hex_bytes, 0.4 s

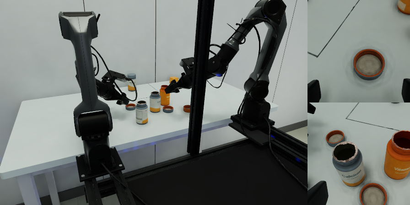R 88 324 909, -67 56 48, 62 7 78, 87. L -158 380 917, 45 63 64, 79 5 -61, 87. Camera 446, 0 40 92, 100 0 0

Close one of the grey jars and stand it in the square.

7DF70F88F7A98757A72587F77F48C76EB84D882226
